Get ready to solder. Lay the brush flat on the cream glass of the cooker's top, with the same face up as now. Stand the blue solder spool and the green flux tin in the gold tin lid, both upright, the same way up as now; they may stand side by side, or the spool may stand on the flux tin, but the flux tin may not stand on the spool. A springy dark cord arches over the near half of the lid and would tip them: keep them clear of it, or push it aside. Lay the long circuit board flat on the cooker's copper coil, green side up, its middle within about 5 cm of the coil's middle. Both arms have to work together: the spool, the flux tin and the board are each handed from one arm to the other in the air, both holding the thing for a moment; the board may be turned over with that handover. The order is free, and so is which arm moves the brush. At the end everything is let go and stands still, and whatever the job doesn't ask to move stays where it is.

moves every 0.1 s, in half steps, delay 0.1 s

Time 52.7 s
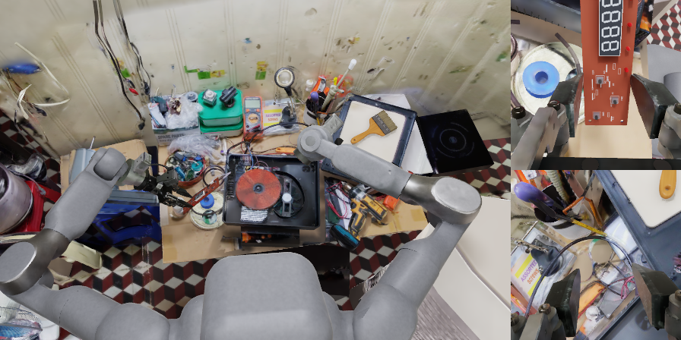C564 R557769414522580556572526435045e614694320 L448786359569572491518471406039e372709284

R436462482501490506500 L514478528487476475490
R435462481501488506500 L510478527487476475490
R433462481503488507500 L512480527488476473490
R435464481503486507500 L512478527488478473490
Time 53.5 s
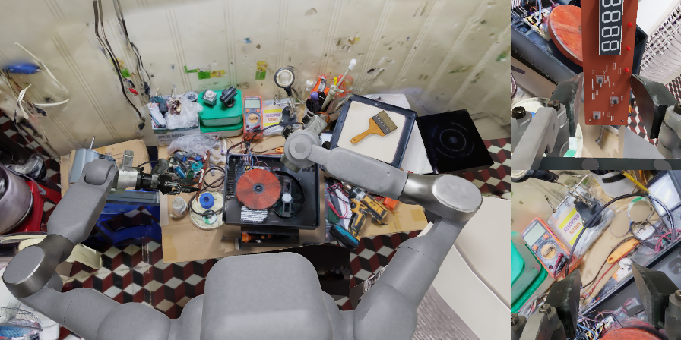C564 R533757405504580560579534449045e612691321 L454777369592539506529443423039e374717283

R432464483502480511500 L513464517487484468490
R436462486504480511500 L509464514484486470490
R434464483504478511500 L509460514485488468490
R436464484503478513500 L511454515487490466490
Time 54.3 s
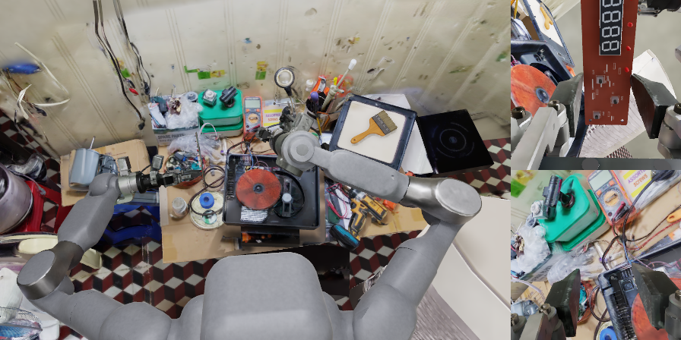C564 R507745398472576558584549476045e612695321 L459761375598497518508418443039e377725281

R438468484503474515500 L509450506485494466490
R441468487503474515515e496538499 L511450505485496466490
R440470486502472517515e494548501 L511448507487494464490
R437472488502474519512 L511448505487494464490
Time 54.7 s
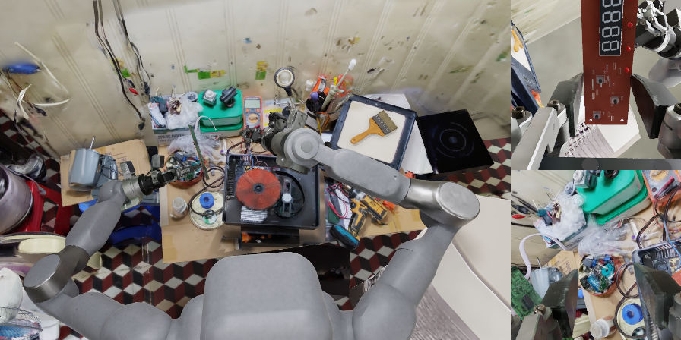C564 R494739395453571552581558494052e612698321 L460751377594475525490413452039e378730280

R439470488502474517500 L512450503487496464490
R439470488503472515500 L511448505487496466490
R439470488502472517500e477534511 L511448505485494466490
R444472492501476515500e475538511 L512452503487496468490
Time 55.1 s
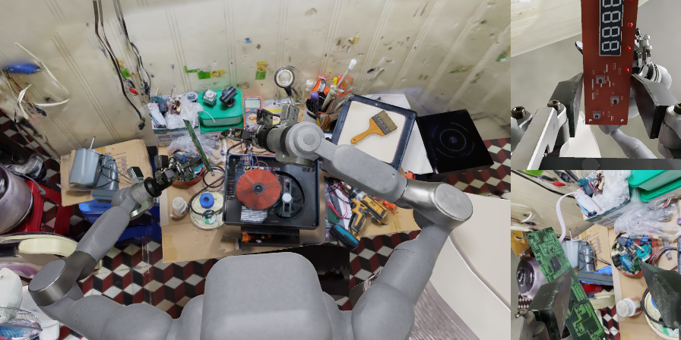C564 R482733391435564542573567511060e611703321 L462742379584456533470413460039e380734278

R452476493501480513500 L512460501492498474490
R462480496502484511500 L508464502493498478490
R480490500501490506500 L504476501497498487490
R484492500501492504500 L504480499498498489490
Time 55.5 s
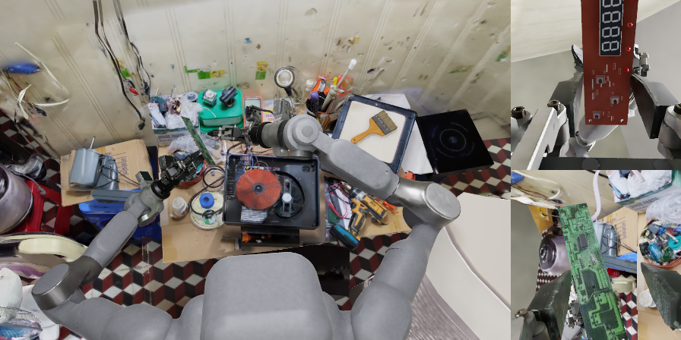C564 R473730389425558532565573521060e607708323 L463736379575446538457417466039e380736276

R482488500501492504500 L502478502497496487490e497496503
R480490500501492504500 L504478501496498489490e497494503
R484490500501494504500 L507482497498500491490
R487492501501494504500 L502482500500498492490
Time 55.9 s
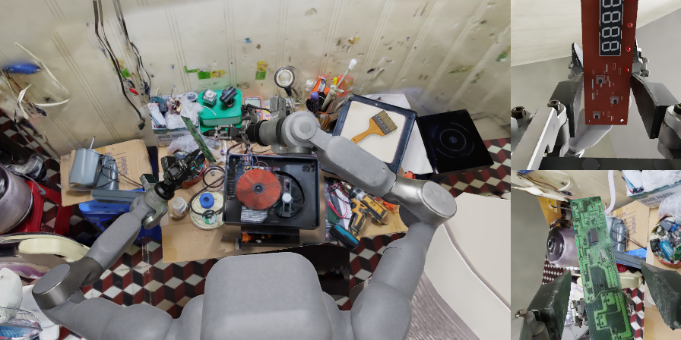C564 R469728388422555528562575525060e605708324 L464733380570441541451419468039e380736276

R488492499501494504500 L502484500500498492490
R487494501501494504500 L502482502498500491490
R488494499 L502484502497500493490
R493496503e497488503 L502488500
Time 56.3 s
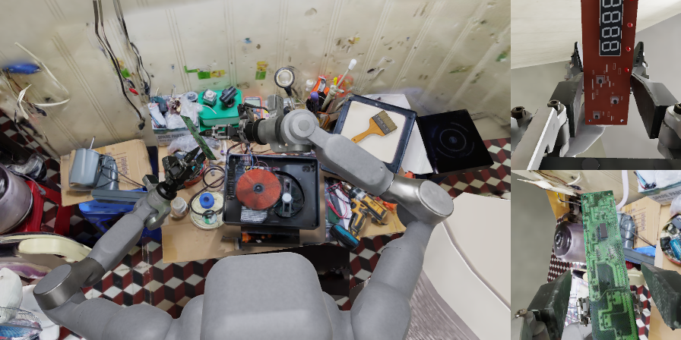C564 R466727388419553525558576529060e604709325 L464731380566439543447421469039e381737275

R497496503e499488504 L500490498
R501496504 L498492500
R503498505 L498492500
R502498502 L498494502
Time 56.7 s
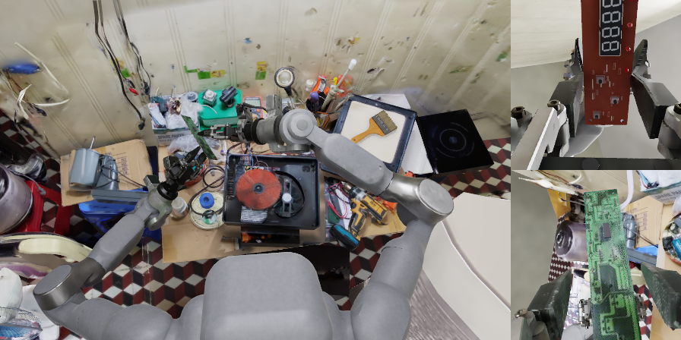C564 R466726388419553525558576529060e604708325 L464730380566438543447421469039e381737275

R502498502 L498494502
L498494502
L498496500
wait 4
R490506506
R481512510
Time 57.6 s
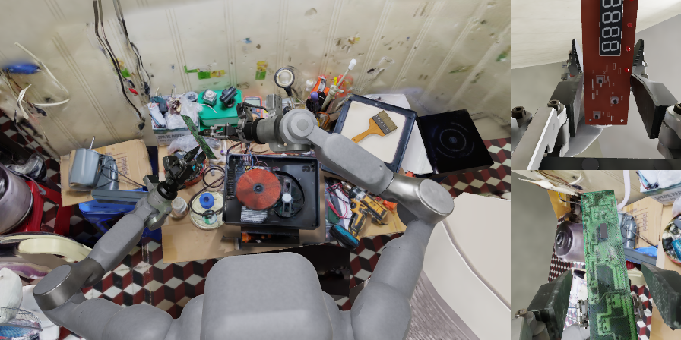C564 R466726388419553525558576529060e603708326 L464730380566438543446421469039e381737275

R476514507
R479512503
R483512502
R485512503e492490506
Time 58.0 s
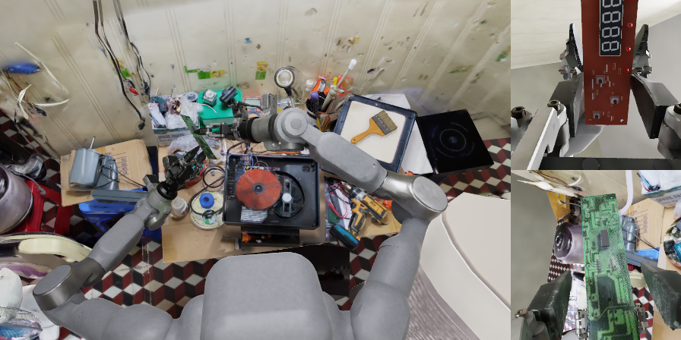C564 R462728390419553525558576529060e601708327 L464730380566438543446422469039e381737275

R485512501e492488506
R487510501
R485506501
R492504500500500500465
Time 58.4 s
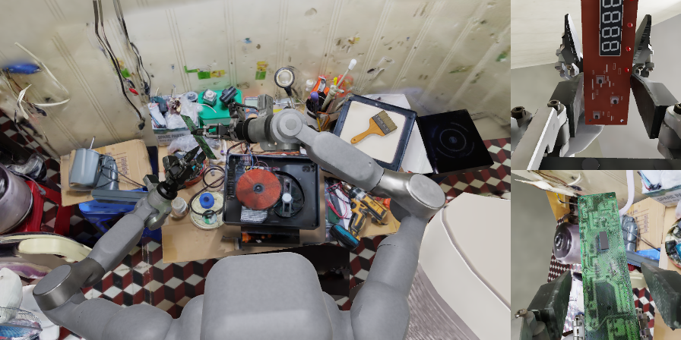C564 R460730391419553525558576529060e599707328 L464730380566438543446422469039e381737275

R496502499498500500465
R498502498500500500473
R497502497500500500487
R498502498500500500487
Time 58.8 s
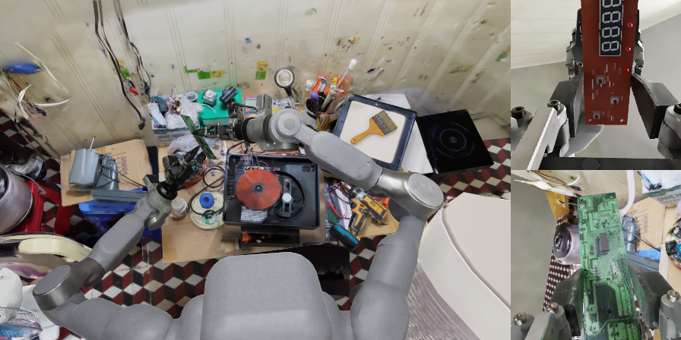C564 R459730391419553525558576528039e599707329 L464729380566438543446422469039e381737275

R498502498500498500487
hold
hold
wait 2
L500500500500500500521
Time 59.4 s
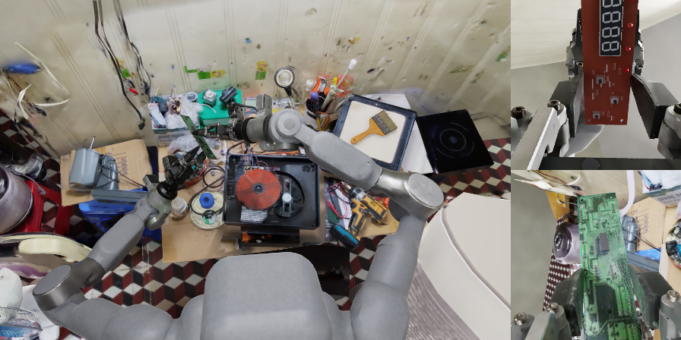C564 R459730391419553525558576528039e598707329 L464729380566438543447422469039e381737275

L500502500500500500521
L498502500500500500518
L498502500500500500506
R517514498 L484516488
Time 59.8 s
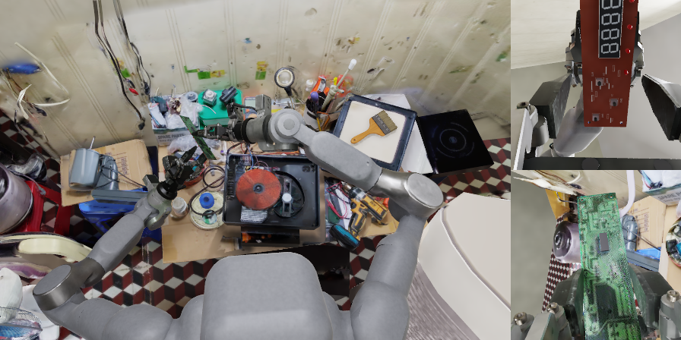C564 R459731390419553524558576529039e599707328 L464730380566438543446422469059e381737275

R532532493e533500481 L472530479
R546550488501504494490e541500474 L469536481
R548558486502504490490 L474530486
R545556483507506485490 L482522490
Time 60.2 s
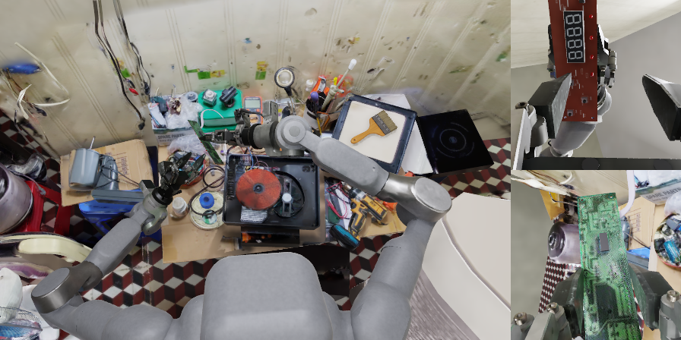C564 R465737389420554526560575529039e604708325 L459734376565438543446422468059e380737273

R546560486509508479490 L486518491
R542556479509506477490 L488516491
R543556483511508478490 L488516491
R543556483512508476490 L488516491
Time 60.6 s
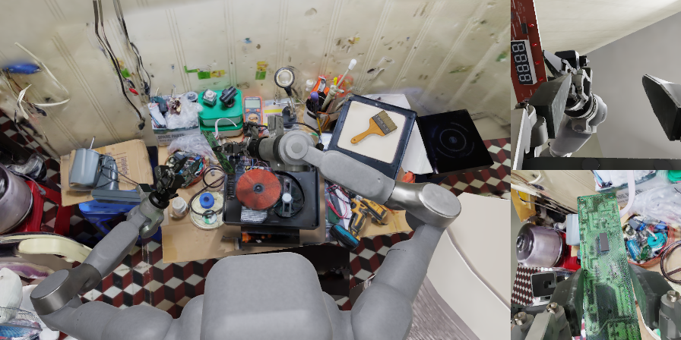C564 R474748387430563534571564530039e608708322 L456737375565438543446422468059e380737272

R541558481510508476490e512494490 L488516491
R541556481509508477490 L493510496
R543556483512508476490 L498506500
R543556483512508476490
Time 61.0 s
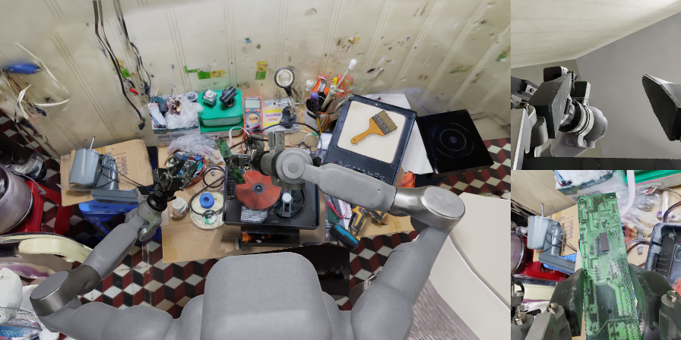C564 R483760385444570544583548529039e611708320 L455739374565438543446422468059e379737271

R541558481509508477490
R543558481509508477490
R543560481510508476490
R542560479510508476490 Le504508493
